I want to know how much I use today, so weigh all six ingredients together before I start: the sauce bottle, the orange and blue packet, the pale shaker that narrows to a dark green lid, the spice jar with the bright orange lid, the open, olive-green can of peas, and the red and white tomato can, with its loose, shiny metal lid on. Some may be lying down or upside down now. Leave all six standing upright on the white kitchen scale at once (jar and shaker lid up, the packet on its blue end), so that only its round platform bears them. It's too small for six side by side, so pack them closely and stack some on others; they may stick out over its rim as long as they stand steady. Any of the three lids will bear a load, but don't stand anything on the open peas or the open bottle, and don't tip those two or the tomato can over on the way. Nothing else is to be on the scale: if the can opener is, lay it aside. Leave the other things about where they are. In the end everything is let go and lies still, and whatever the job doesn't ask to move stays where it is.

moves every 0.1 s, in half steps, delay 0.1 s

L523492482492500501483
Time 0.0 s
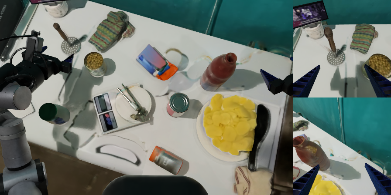C577 R600666316469559575592501538104e620642203 L423697341525557578596499470104e410681229

L546484465482498501483
L544478473486500501490
L544478475488502501500
L548482465482500501500
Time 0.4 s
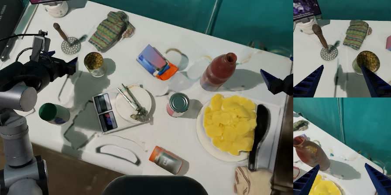C577 R600666316469559575592501538104e620642203 L431695335524567571596495472087e411680233

L557474462482500503500
L534482477490500503500
L536484477490498503500
L548486465480494501500e488470533
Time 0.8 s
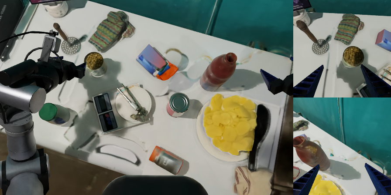C577 R600666316469559575592501538104e620642203 L439692328522575563597493475087e412677238

L563478461480496501500e487462541
L532488476490498503500
L538490475490496501500
L547490463482488499500e491458539
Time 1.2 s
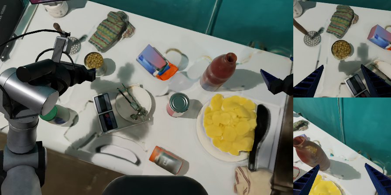C577 R600666316469559575592501538104e620642203 L448689322520581556597491479087e411672244

L559484462480490499500e469430546
L549490462480486503500
L553496460480482503500
L538498471486486503500e495440536
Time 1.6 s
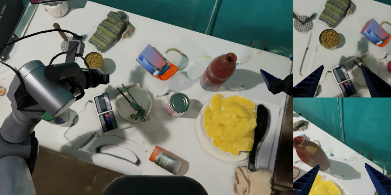C577 R600666316469559575592501538104e620642203 L461687312515589543599486494087e408659253

L532500474486482503500e503442536
L542504467482474501500
L548506467482472503500
L544508469482470503500e533446538
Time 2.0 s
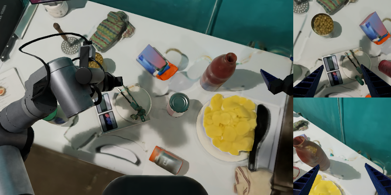C577 R600666316469559575592501538104e620642203 L469688306507594534598487514087e411648261

L544510469484470503500
L542508471484468503500
L544510467482468501500e544464527
L540508471484470501500
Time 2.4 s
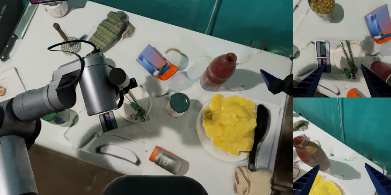C577 R600666316469559575592501538104e620642203 L477690299500597524593491536087e418642267

L525504484492484503500
L519504485492486503500e519476511
L521504482490482501500e517470511
L519504489492484501500
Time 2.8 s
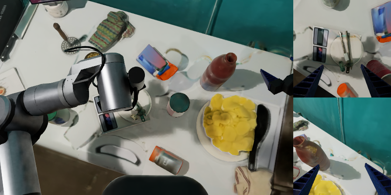C577 R600666316469559575592501538104e620642203 L484691294496599514586496551087e425637270

L517504489494488500500
L515504489496490500500e510474505
L511502491496492500500e506464506
L508500497496492502500
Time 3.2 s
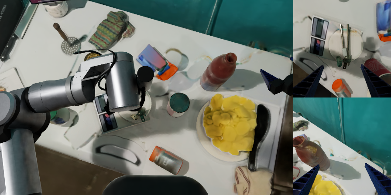C577 R600666316469559575592501538104e620642203 L487692292495599510582498558087e428634271

L510502493496490502500
L511502491496490500500
L508502493e502464502
Le498464502
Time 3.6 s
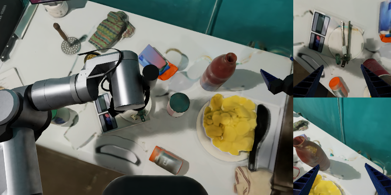C577 R600666316469559575592501538104e620642203 L489693290495600507578500562087e429631272

L496498506
hold
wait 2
L498522506
L499546510500502500500
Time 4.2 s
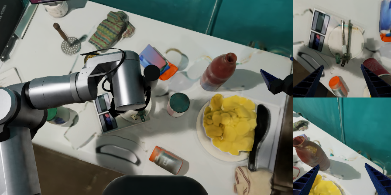C577 R600666316469559575592501538104e620642203 L489694291495600508578499563087e429629272

L499564508
L501564508e504510500
L500542502e502496502
L494532504
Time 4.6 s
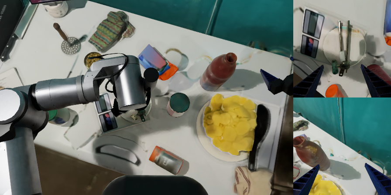C577 R600666316469559575592501538104e620642203 L489704293495600507578500562087e429632272

L498534504
L496536500
L500530500
L498524500
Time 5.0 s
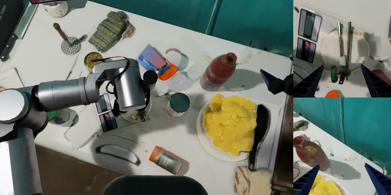C577 R600666316469559575592501538104e620642203 L489710294495600507578500562087e429633272

L500520498
L500518500
L500516500
L498516500
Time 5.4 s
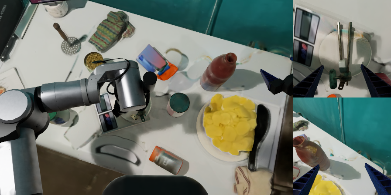C577 R600666316469559575592501538104e620642203 L489714294495600507578500562087e429635271

L500518498
L500512498
L500506498
hold
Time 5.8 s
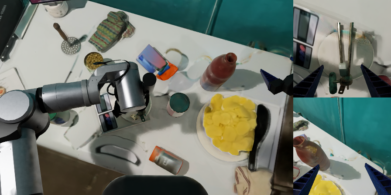C577 R600666316469559575592501538104e620642203 L488716294494600507578500562087e429636271

hold
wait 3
L502500500500502500460
L502500500500502500460
L500500500500500500460
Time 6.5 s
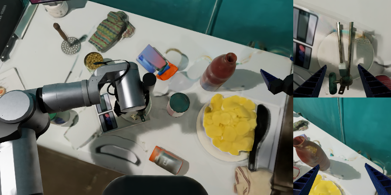C577 R600666316469559575592501538104e620642203 L488717294495600507579500562064e429636271

L500500500500500500460
L500500500500500500460
L500500500500500500460
L500500500500500500460
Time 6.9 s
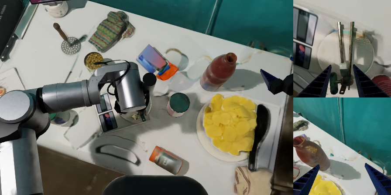C577 R600666316469559575592501538104e620642203 L489717294495600507579500562052e429636271

hold
L500468500
L500438500
L502416506
L500414504
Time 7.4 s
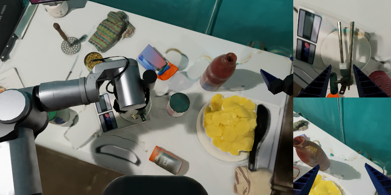C577 R600666316469559575592501538104e620642203 L488709293494600506579501561052e429633272

L500446504
L502480504
hold
hold
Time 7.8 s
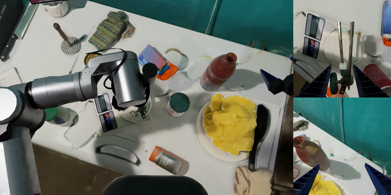C577 R600666316469559575592501538104e620642203 L489701294495600507579500561052e428628272

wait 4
L470504494
L441510490500502500490
L455510493
L459510493500504500490
L443512492
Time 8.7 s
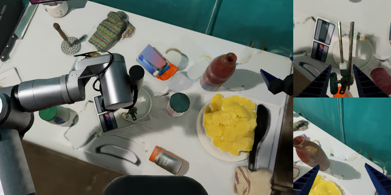C577 R600666316469559575592501538104e620642203 L480702293494600507580500561052e420628270

L429514489500504500490e436490472
L433514493e440490470
L429516495500504500490
L429516495
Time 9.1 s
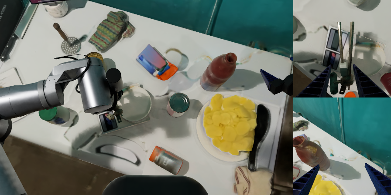C577 R600666316469559575592501538104e620642203 L464704291495600508582500558052e408627264

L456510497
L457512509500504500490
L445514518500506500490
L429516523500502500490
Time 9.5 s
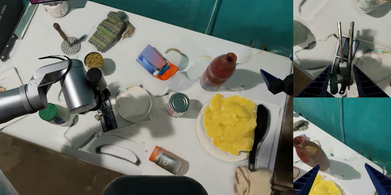C577 R600666316469559575592501538104e620642203 L453707293495600508583500555042e401626259

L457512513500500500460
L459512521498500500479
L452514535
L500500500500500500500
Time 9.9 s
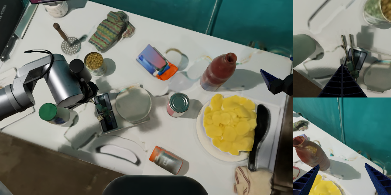C577 R600666316469559575592501538104e620642203 L445708297495600507585500553000e397626256

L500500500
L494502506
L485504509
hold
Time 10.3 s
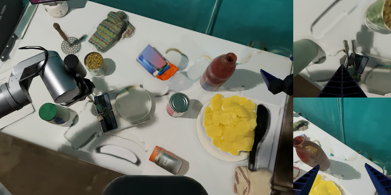C577 R600666316469559575592501538104e620642203 L444709298495600507585500553000e396626255

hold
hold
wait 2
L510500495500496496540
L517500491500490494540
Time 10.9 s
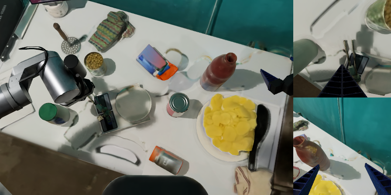C577 R600666316469559575592501538104e620642203 L444709298496600507584499554010e396626255

L521500486499488492540
L521500486499490492540
L521500486499490492535
L523500488499490492520
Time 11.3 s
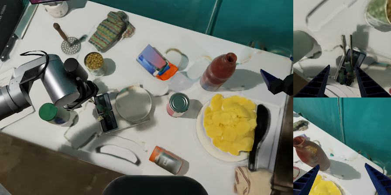C577 R600666316469559575592501538104e620642203 L449709296501600507579495561072e395626254

L521500486499490492506
L521500486499488490500
L521512488499490492500
L519524491500492494500
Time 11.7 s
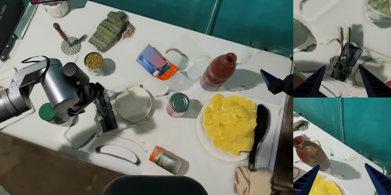C577 R600666316469559575592501538104e620642203 L452710294506600507574491567078e394627254

L514532493
L508530495
L504526498
L502514500
